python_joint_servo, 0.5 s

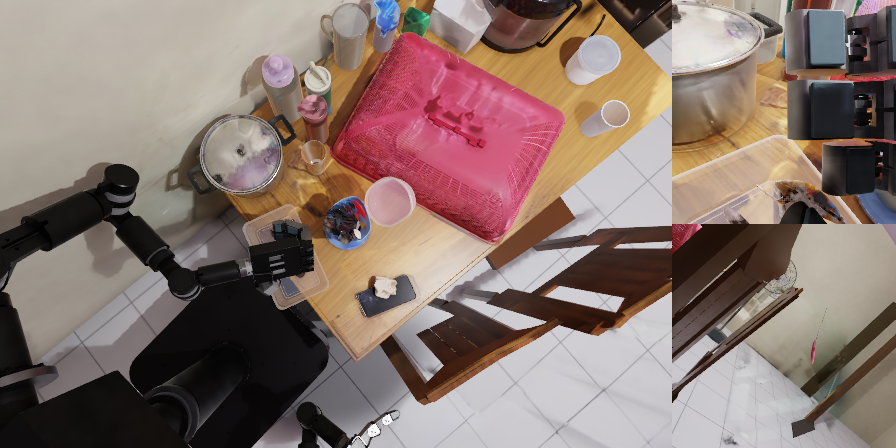R joints 96 -74 -122 -49 87 -127 -9, 342 -470 185, 93 -1 -35, 2 100 1, 114, tips -112 -40 144, -162 -174 130, -136 -195 131, -110 -215 123. L joints -126 -64 -11 99 -147 59 -32, 472 104 152, 25 63 -73, 96 -10 24, 0, tips -113 75 123, -93 91 109, -56 89 99, -33 107 98. Camera 507 -60 1286, 8 8 -99, 69 -72 0
right.servo_j([1.674, -1.288, -2.134, -0.859, 1.524, -2.215, -0.154])
right.gripper.move(0.114)
right.move_thumb(-0.112, -0.040, 0.144)
right.move_index(-0.162, -0.174, 0.130)
right.move_middle(-0.136, -0.195, 0.131)
right.move_ring(-0.110, -0.215, 0.123)
left.servo_j([-2.205, -1.123, -0.187, 1.720, -2.562, 1.023, -0.559])
left.gripper.move(0.000)
left.move_thumb(-0.113, 0.075, 0.123)
left.move_index(-0.093, 0.091, 0.109)
left.move_middle(-0.056, 0.089, 0.099)
left.move_ring(-0.033, 0.107, 0.098)

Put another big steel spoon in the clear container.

right.move_index(-0.162, -0.174, 0.131)
right.move_ring(-0.109, -0.214, 0.123)
left.servo_j([-2.170, -1.161, -0.181, 1.650, -2.505, 0.999, -0.593])
left.move_thumb(-0.113, 0.075, 0.122)
